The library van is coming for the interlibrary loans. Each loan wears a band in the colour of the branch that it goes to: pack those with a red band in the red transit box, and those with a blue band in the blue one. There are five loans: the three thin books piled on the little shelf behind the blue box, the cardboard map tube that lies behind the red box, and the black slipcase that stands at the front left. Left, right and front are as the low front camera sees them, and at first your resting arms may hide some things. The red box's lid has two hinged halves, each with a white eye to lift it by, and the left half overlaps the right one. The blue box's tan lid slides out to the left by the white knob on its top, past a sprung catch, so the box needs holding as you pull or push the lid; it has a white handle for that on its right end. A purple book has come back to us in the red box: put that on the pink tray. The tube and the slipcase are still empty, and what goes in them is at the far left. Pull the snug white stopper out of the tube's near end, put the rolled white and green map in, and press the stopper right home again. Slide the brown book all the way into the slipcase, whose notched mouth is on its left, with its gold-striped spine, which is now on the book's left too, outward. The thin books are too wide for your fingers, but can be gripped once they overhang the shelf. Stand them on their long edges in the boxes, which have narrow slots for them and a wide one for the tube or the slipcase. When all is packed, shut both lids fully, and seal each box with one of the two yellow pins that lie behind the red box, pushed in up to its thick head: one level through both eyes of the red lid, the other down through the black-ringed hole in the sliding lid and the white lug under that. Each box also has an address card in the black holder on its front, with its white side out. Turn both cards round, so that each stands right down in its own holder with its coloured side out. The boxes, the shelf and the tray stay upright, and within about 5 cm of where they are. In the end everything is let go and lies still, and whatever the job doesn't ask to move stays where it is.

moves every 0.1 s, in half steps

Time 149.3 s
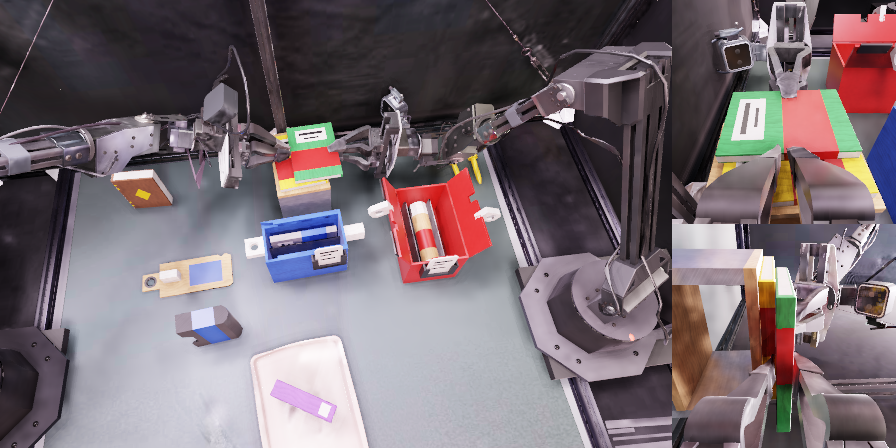C564 R495655362400494495506400499011 L480653361591540514485500599003

R500500500500500498490
R500500500500500498490
R500498500500500500490
R500470500 L485492499
R500440500 L475484495
R500426498 L470478492500498500500
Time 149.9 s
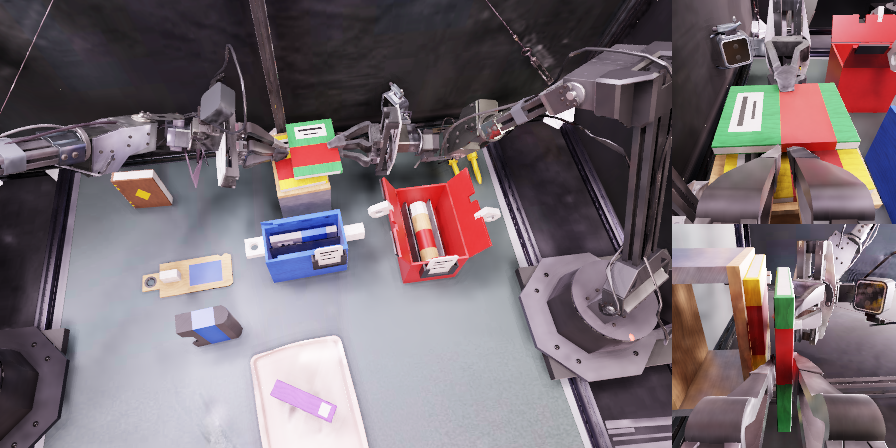C564 R495651362400496496504400500011 L479652360591540514485499599003

R506414491505500495491 L451486489500492500500
R513416483505500485491 L434494487500488500500
R513434485505500485491 L440494494500488498500
R520454478507500476491 L446502496500490498500
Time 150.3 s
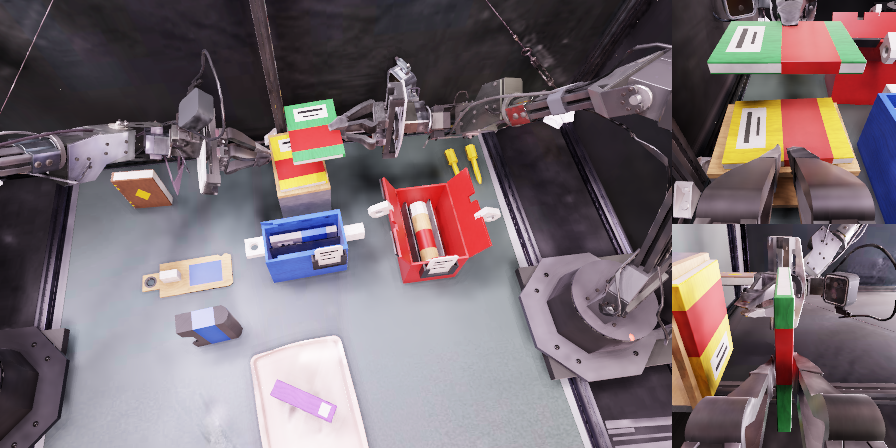C564 R496639360400504496496400499011 L471652358590540518481500598003

R525468473507500466491 L451510491500492498500
R530470467510500459491 L468516492500494498500
R533474469512500457491 L483518497
R532480467511500455491 L500516500
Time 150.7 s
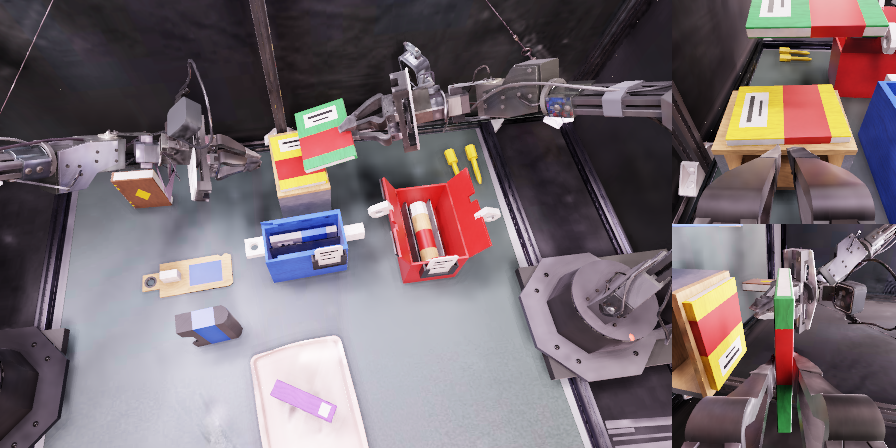C564 R501634355404529497472404495011 L467654357590539521478499598003

R535482471511502455491 L511516502
R533482471511502455491 L506514501
R532478477514500456491 L504506499
R531476480516500456491
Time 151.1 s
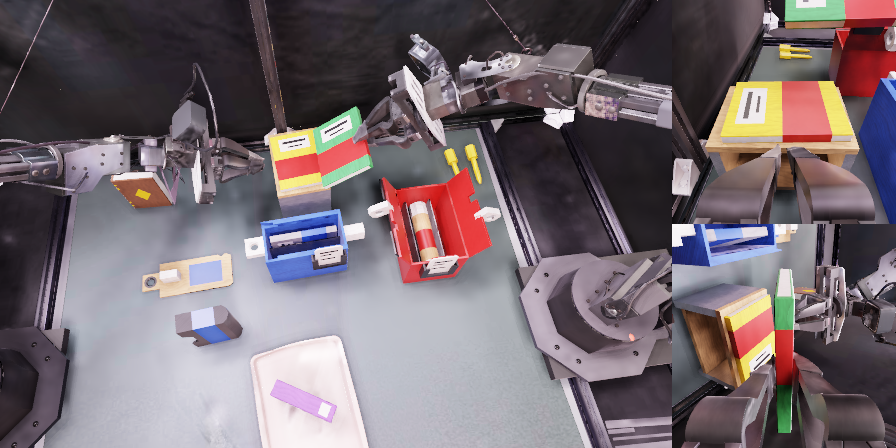C564 R507631348416554498446416494010 L468656357590539521478500597003

R531476480518500456491
R531474482518498456491
R531474482516498456491
R533476481516500456491
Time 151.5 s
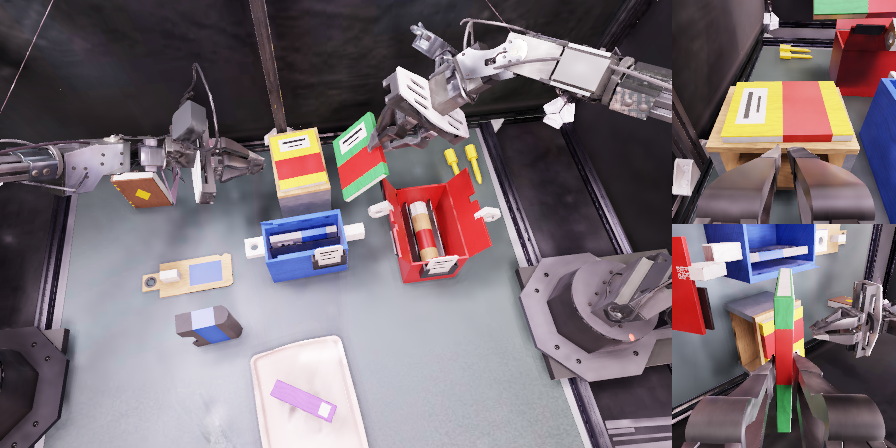C564 R513628343434575501425435489011 L468656357590539521478500597003

R533476481516500456491
R535480481514500456491
R535484481514500456491
R538490478514500456491
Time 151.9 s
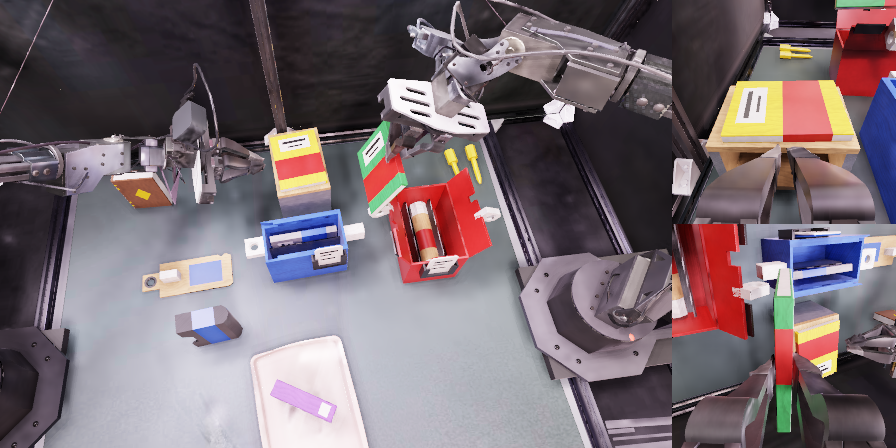C564 R519626337457590506410458486011 L468656357590539521478500597003

R538496476512502457491
R541512471512502457491
R539522472511502461491
R527520482508502470491
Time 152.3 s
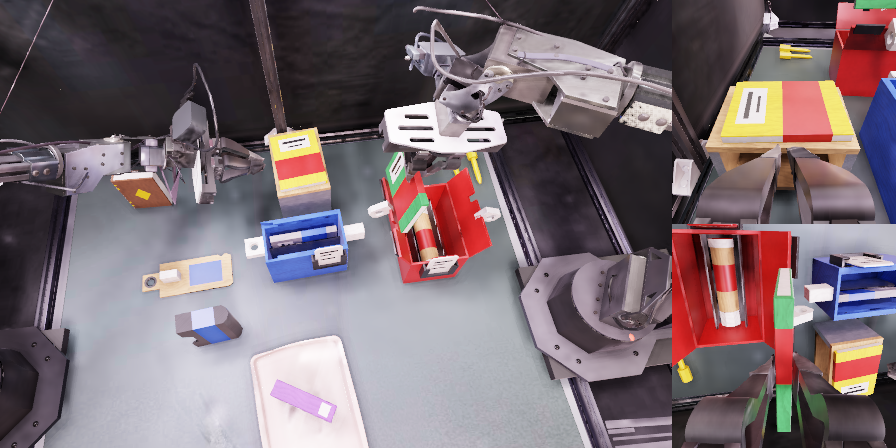C564 R526628330480597511403482484011 L468656357590539521478500597003

R519528492506502478491
R512532498505502485491
R510536498504504489491
R508534500502504491491
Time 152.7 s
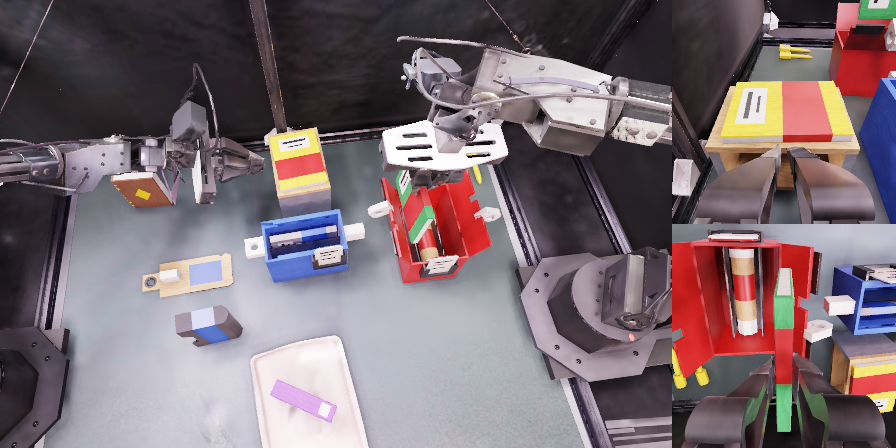C564 R529632328488598512402490484011 L468656357590539521478500598003

R507530503502502491491
R507526503502502491491
R507526503502502491491
R504526501503502493491
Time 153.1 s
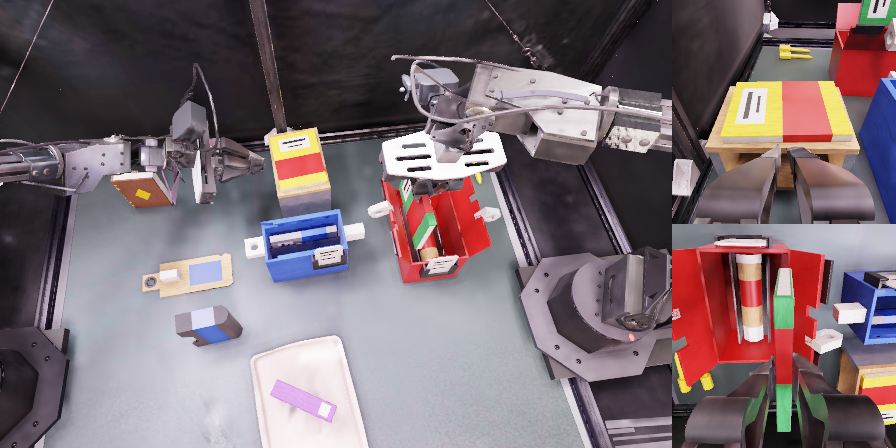C564 R530635327491599513402493483011 L468656357590539520478500598003

R504524501503502493491
R505520503503502493491
R501516506
R500510508
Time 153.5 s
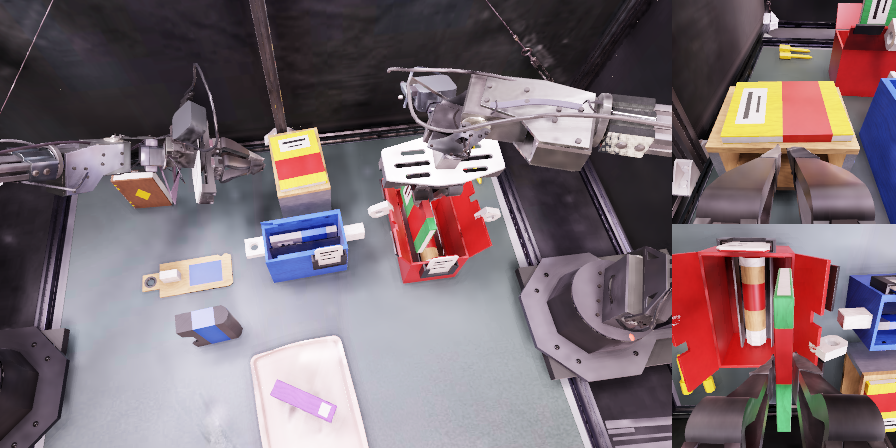C564 R530637326492599513402495483011 L468656357590539520478500598003

R502510508
R501508506
R501508506
R499506506
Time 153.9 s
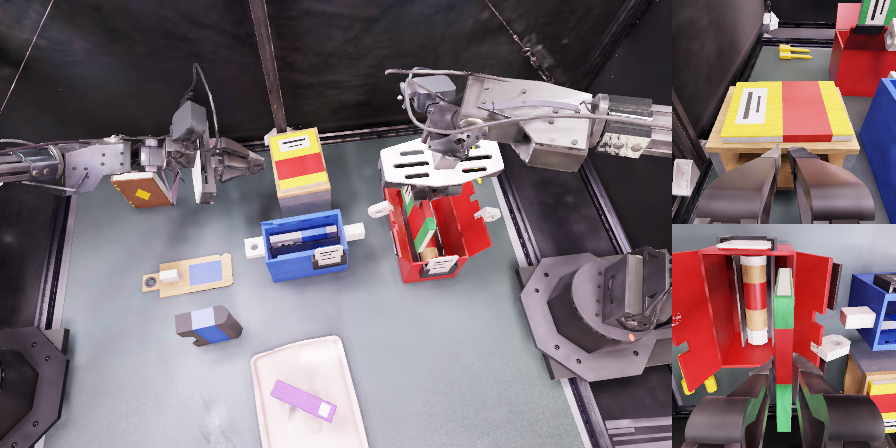C564 R530637327493599514401496484011 L468656357590539520478500598003

R501504504
hold
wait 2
R500514502499504494491
R500526502498504488491
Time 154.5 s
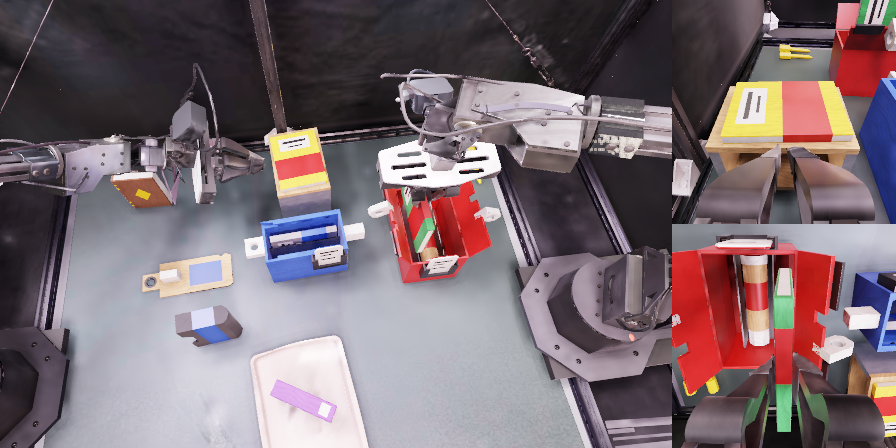C564 R530639327496599514401498485011 L468656357590539520478500598003

R500546502498502492491
R498558502
R500566502499500504491
R502564502499500506491
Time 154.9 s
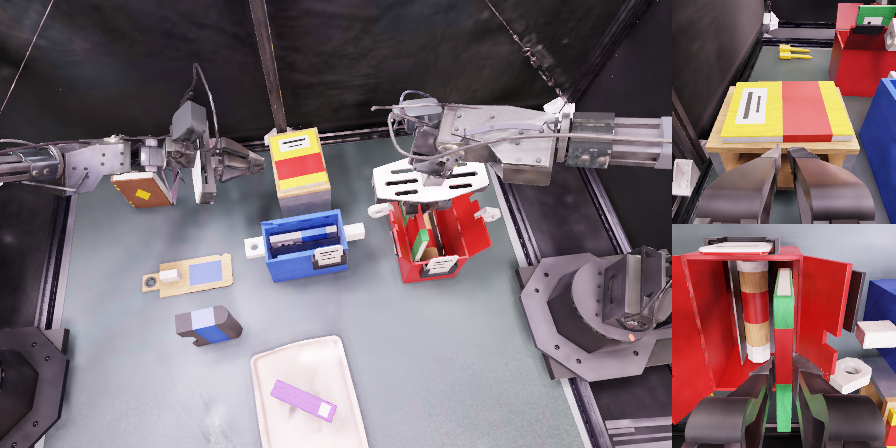C564 R530650327497599513401499485011 L468656357590539521478500598003

R502544502
R505536503498502509491
R505532503498502513491
R505528503499502515491
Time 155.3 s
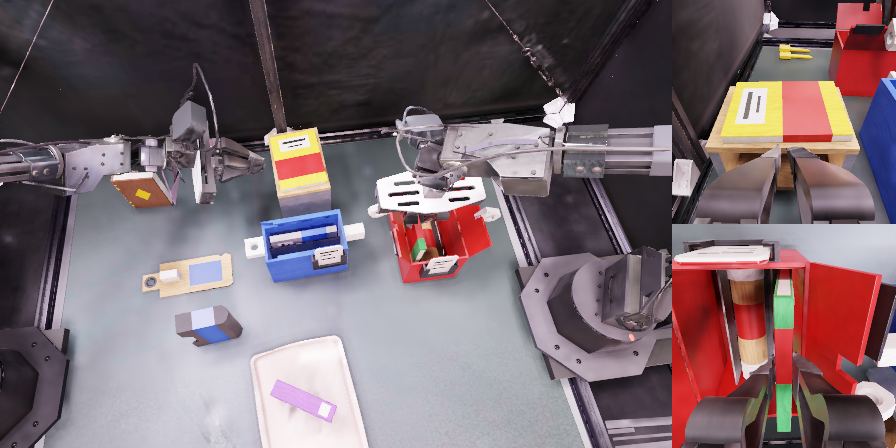C564 R531657327494599513401495486011 L468656357590539521478500598003

R502514502498500511491
R503510504498500511491
R503510504500500508491
R503512504500500510491
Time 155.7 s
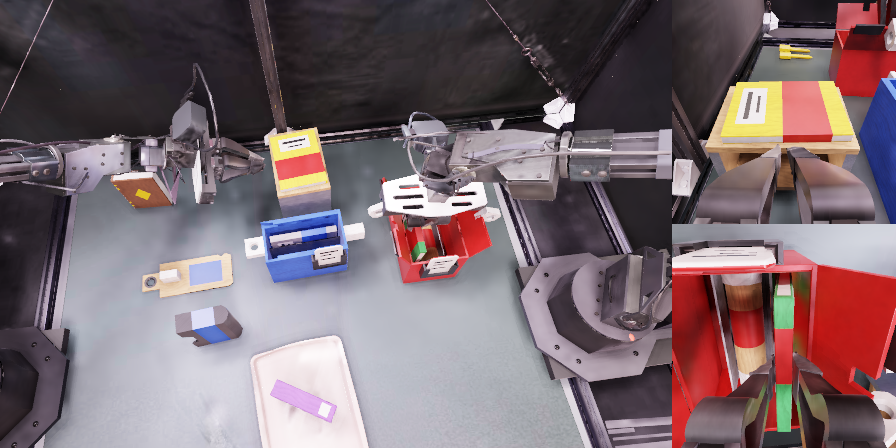C564 R531660327488599512401490487011 L468656357590539521478500598003

R502512502500500508491
R501510504498500511491
R501510504498500511491
R503504504499500506491
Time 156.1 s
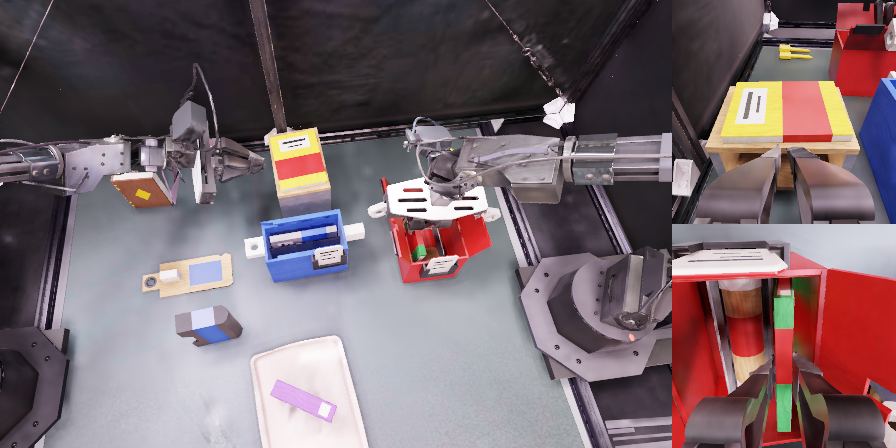C564 R532663327484598511402485486011 L468656357590539521478500598003

hold
hold
hold
R500496502
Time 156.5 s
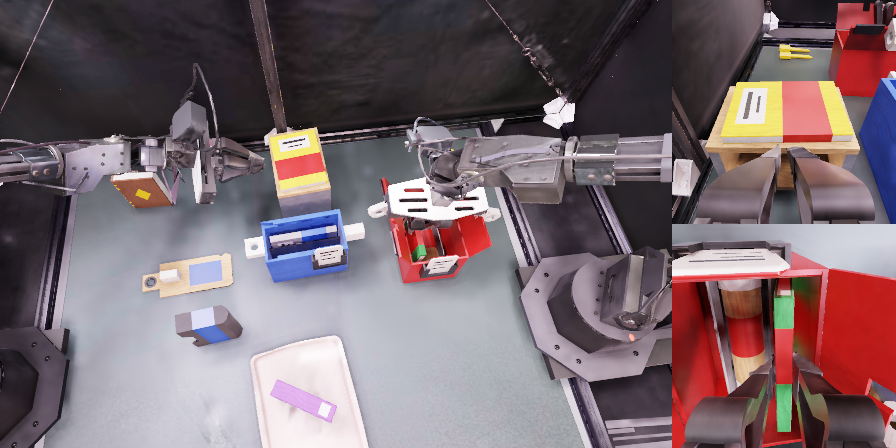C564 R532663327483598511402484486011 L468656357590539521478500598003

hold
hold
hold
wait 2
R500500500500500500514
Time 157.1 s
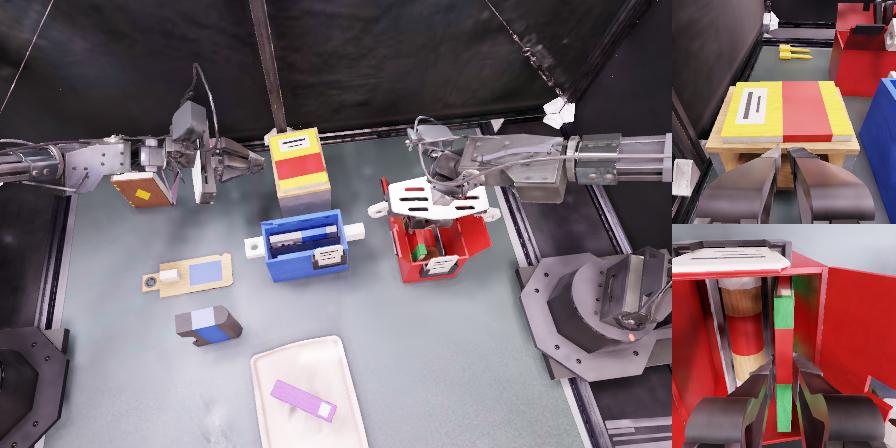C564 R532663328482598511402484486011 L468656357590539521478500598003

R500500500500500500507
hold
hold
hold
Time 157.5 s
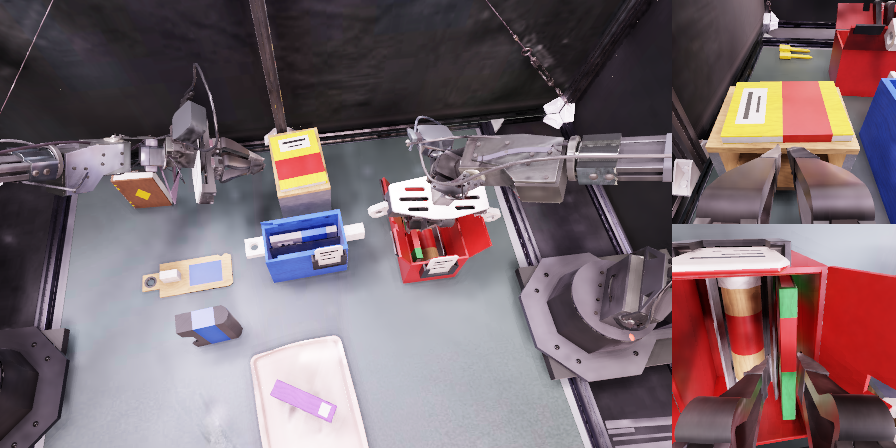C564 R532663328482598511402483486017 L468656357590539521478500598003

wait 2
R504470497 L505502503
R505442497 L511502502
R504418497 L515500505498502500500
R500436500 L513500502
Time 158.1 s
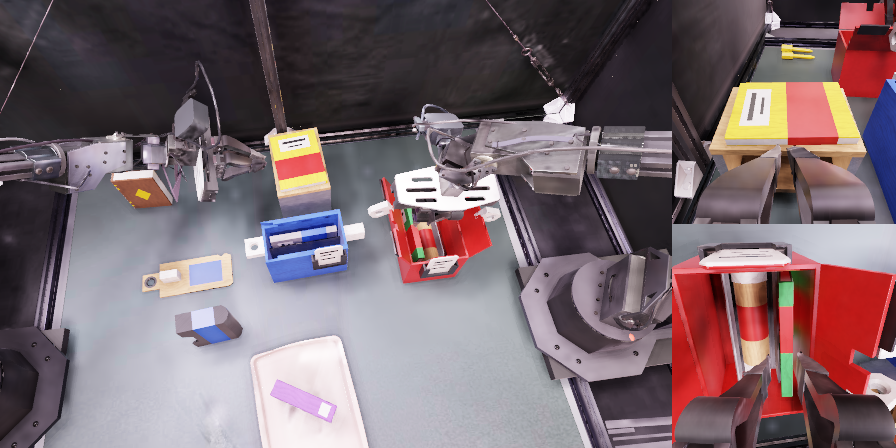C564 R533654327483598511402484486017 L469656358590540521477500597003

R496436501501500506500 L515500501
R495426503500500508500 L518498498500504500500
R493412505500500510500 L522498498
R478432525496500521500 L518498498
